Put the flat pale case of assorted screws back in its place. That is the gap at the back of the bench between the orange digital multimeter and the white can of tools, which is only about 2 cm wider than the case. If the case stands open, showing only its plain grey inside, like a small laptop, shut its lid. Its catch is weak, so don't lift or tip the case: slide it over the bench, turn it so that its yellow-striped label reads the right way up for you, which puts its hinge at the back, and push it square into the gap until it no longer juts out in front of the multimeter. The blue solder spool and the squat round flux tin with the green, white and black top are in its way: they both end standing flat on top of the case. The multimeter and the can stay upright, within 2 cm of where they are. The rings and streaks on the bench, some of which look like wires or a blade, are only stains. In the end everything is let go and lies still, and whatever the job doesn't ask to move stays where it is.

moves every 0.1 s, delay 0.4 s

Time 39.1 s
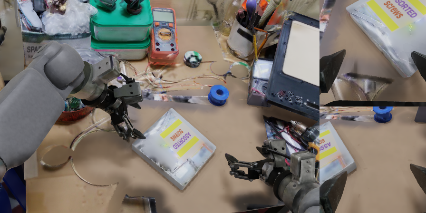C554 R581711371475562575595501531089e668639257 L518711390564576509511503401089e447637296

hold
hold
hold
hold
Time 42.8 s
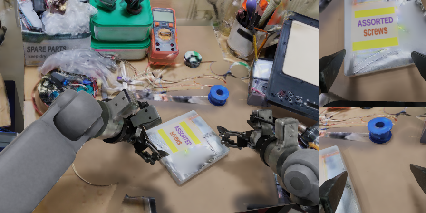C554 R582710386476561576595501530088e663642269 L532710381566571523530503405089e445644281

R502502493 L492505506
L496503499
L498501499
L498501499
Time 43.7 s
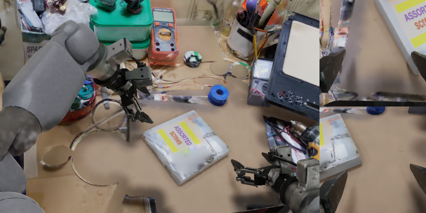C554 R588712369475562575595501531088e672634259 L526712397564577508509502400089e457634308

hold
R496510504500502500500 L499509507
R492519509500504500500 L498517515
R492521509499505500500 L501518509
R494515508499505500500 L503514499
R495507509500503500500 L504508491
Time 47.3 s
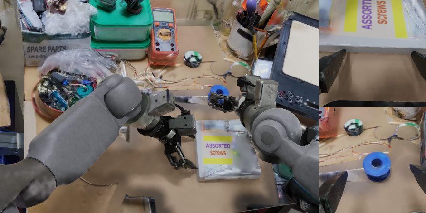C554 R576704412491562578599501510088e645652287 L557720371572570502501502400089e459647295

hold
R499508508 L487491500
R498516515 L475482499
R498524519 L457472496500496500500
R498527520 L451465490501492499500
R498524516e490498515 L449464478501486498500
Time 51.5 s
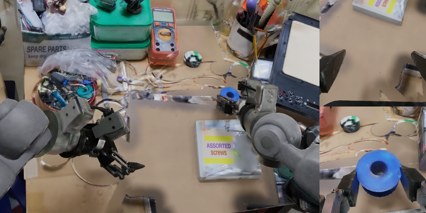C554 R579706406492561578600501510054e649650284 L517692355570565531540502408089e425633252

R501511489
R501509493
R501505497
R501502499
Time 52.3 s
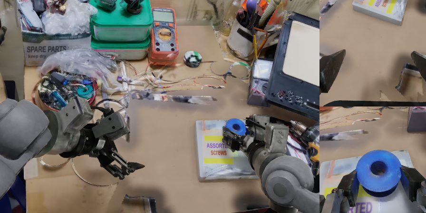C554 R581712390491562578599501510054e656648274 L517692355570565531540502408089e425633252

R500500500500500500516
R500500500500500500506
hold
hold
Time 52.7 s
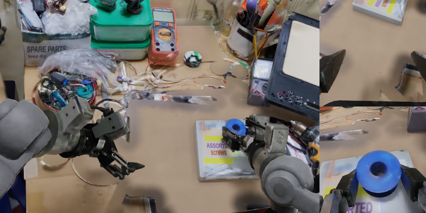C554 R581712390491562578599501510069e656648274 L517692355570565531540502408089e425633252

hold
hold
R500487501
R500475502
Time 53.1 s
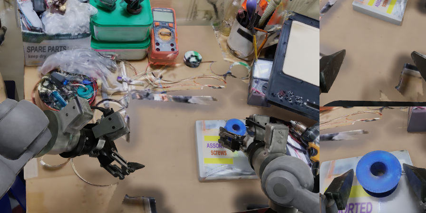C554 R581712390491562578599501510072e656648274 L517692355570565531540502408089e425633252

R495466514
R491466525501499500500
R482478545501497500500
R476491560501497500500
R475500567501497500500
R475501568500497500500e468495554
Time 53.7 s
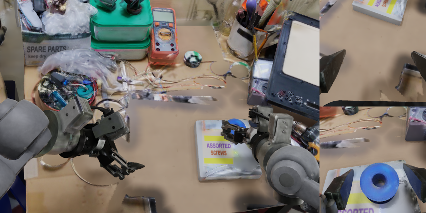C554 R580702394491563577599501511072e654648279 L517692355570565531540502408089e425633252

R478502565500498500500e468489553
R478499565501497499500
R481501554
R486500546500499499500
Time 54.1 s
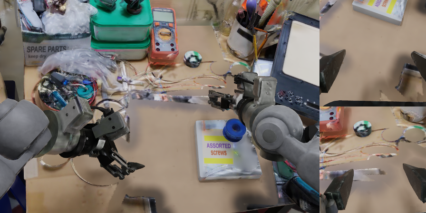C554 R570702418486562577599502516072e644649294 L517692355570565531540502408089e425633252

R489501532
R493500523500499499500
R496501511e496491512
R500500505e501493507
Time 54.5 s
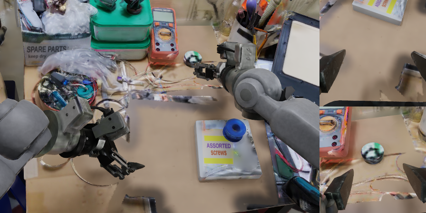C554 R563702439484562577598501520072e633645310 L517692355570565531540502408089e425633252

R501500502
hold
hold
hold
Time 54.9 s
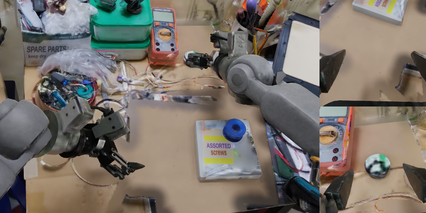C554 R561702445483562577598501521072e629642316 L517692355570565531540502408089e425633252

hold
R498510509
R496520518
R496529521
R498532522
R499529517
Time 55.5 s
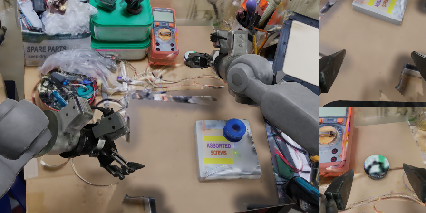C554 R561703447483562577598501521072e627641318 L517692355570565531540502408089e425633252

R500524513
R500516508
R500512505
R500506503
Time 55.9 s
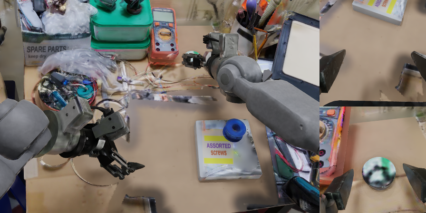C554 R559715455483562577598501521072e617640322 L517692355570565531540502408089e425633252

R500502501
hold
hold
hold
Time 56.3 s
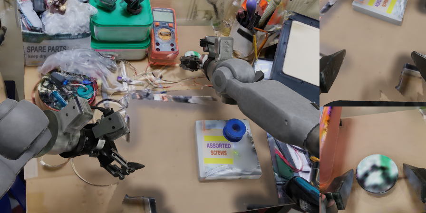C554 R559719457484562577598500521072e612639324 L517692355570565531540502408089e425633252

R499500500500500500473
R499500500500500500473
R499500500500500500480
R500500500500500500491
R500500500500500500491
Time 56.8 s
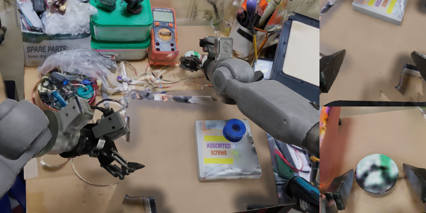C554 R559719457484562577598500521066e611639324 L517692355570565531540502408089e425633252

R500500500500500500491
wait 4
R501489494
R503478488
R504470475
R504469464
R505479447500501501490
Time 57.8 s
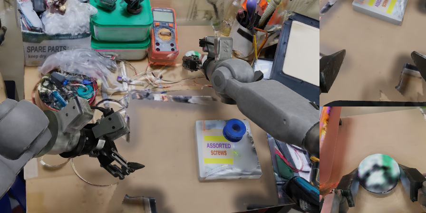C554 R559718457484562577598500520055e614640323 L517692355570565531540502408089e425633252

R506487437
R505494429500501501490
R507494429500502501490
R506493428
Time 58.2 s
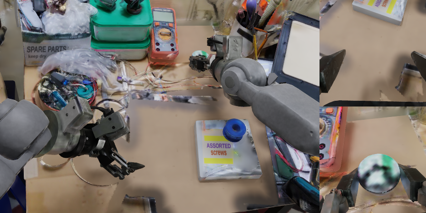C554 R563706441486562577598500518055e630644312 L517692355570565531540502408089e425633252

R507493429500501501490e534502462
R508495429500502501490
R504498428
R504501429499501501490
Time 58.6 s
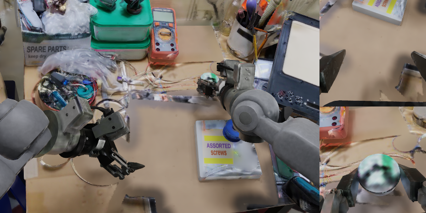C554 R566704417488562578599500515055e642648299 L517692355570565531540502408089e425633252

R505503430499502500490
R502511445
R500519460
R502522479
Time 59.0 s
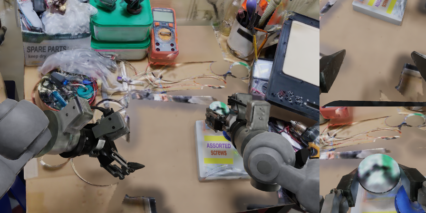C554 R569702391491561579599500511055e652648285 L517692355570565531540502408089e425633252

R501523488e498505488
R501519494e497505491
R502515495
R501507498
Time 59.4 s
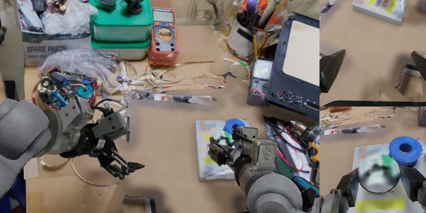C554 R570707375491561578599500511055e656648276 L517692355570565531540502408089e425633252

R500503498
R499501498
hold
hold
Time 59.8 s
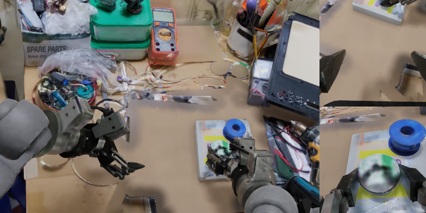C554 R570712374491562578599500511055e655649273 L517692355570565531540502408089e425633252

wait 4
R500500500500501501534
R500500500500501501534
R500500500500500500527
R501500501500500500510
hold
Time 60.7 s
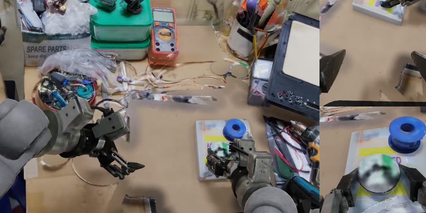C554 R570713373491562578599501510061e655649273 L517692355570565531540502408089e425633252

hold
hold
hold
R501491492
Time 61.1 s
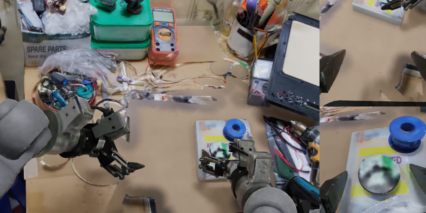C554 R570713373491562578599501510088e656649273 L517692355570565531540502408089e425633252

R502482484
R509479472
R517480465499501500500
R518495462
R513509461
R508516467
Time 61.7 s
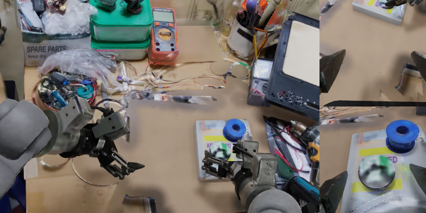C554 R572707368492562578599501510088e659647270 L517692355570565531540502408089e425633252

R503515474
R500507487
R501504494
hold
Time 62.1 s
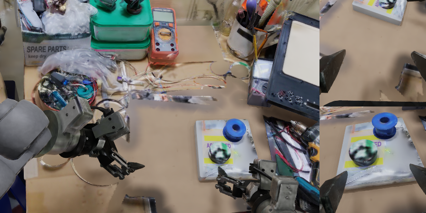C554 R578708354493562578600500509088e665642264 L517692355570565531540502408089e425633252

hold
hold
hold
R500509501
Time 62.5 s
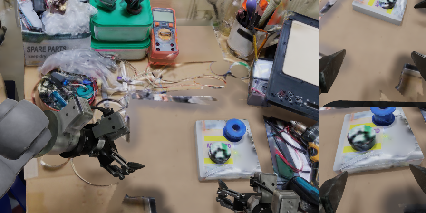C554 R578709351493562578600501509088e665641262 L517692355570565531540502408089e425633252

R501517502
R502525505500499500500
R501528508
R501518515
R499507520
R497499526501499500500
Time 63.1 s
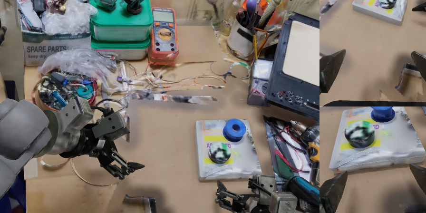C554 R578715352491562578600501510088e665642262 L517692355570565531540502408089e425633252

R497499529
R497498538
R496497545
R496495550
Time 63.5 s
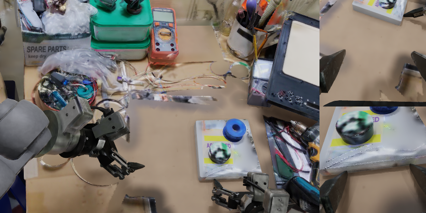C554 R577720358491563577599501511088e662644265 L517692355570565531540502408089e425633252

R496496551501500500500
R496496551
R497496550501499499500e482509519
R496496550e481509520
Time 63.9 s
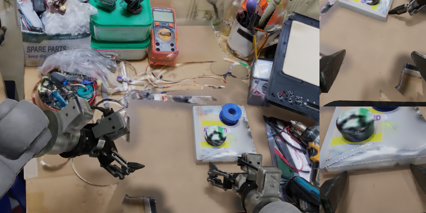C554 R576721373490563577599501511089e658647272 L517692355570565531540502408089e425633252

R496496549
R496496550
R496497549501500500500
R496497549
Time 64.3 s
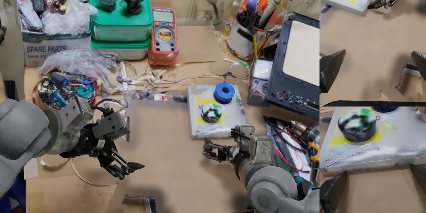C554 R574720394489563577599501513089e651650281 L517692355570565531540502408089e425633252

R496497549501500500500
R495497549
R495497549501499500500
R495497545
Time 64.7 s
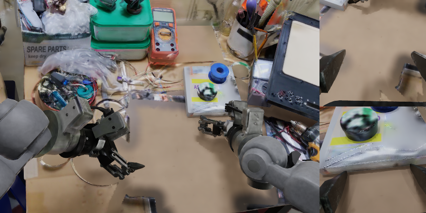C554 R573720409489563577599501514089e644651290 L517692355570565531540502408089e425633252

R496498542
R495498539
R495497537
R496497534
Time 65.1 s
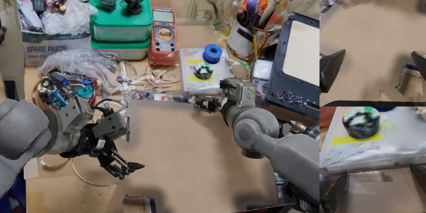C554 R570720427487562577599501515089e636650301 L517692355570565531540502408089e425633252

R496498532
R496498528
R497498525
R497498520
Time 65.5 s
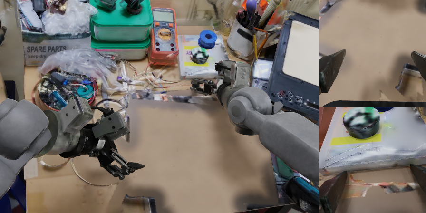C554 R569720442487562577599501515089e627647311 L517692355570565531540502408089e425633252

R498498516
R498498511
R499499508
R499499505
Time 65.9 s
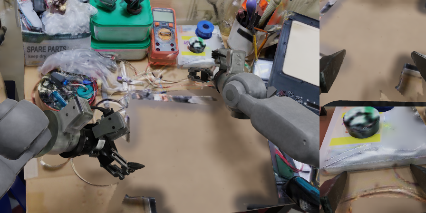C554 R567720451488562577599501515089e621644317 L517692355570565531540502408089e425633252

R499499503
R499498501
R499498501
R499498501
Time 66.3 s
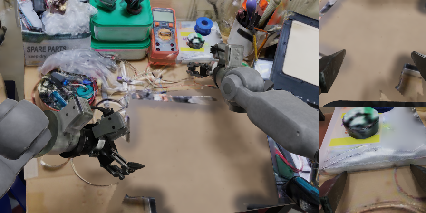C554 R567720453488562577599501515089e618643319 L517692355570565531540502408089e425633252

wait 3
R500496492
R501493483
R503486469
R504478460
R502469460
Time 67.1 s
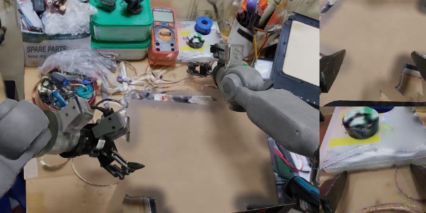C554 R567718453488562578599500515089e620644318 L517692355570565531540502408089e425633252

R500467461
R500473471
R499481479
R500492489
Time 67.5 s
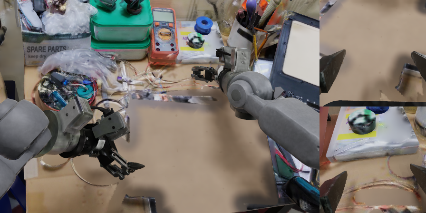C554 R569710440489562578599500514089e630646311 L517692355570565531540502408089e425633252

R500499495e506496501
R501503498e504496503
hold
hold
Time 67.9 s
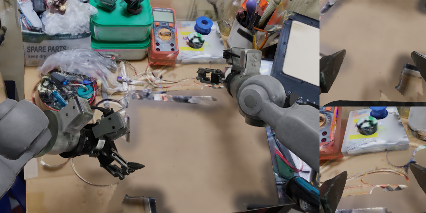C554 R569702432488562578599501515089e638646306 L517692355570565531540502408089e425633252

R501502499
R501502499
R501501499
hold
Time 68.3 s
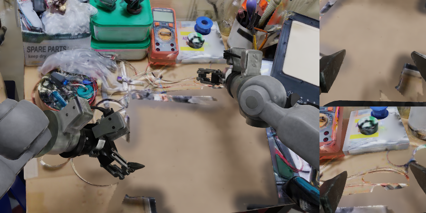C554 R569702432488562578599501515089e639645306 L517692355570565531540502408089e425633252

hold
hold
hold
hold
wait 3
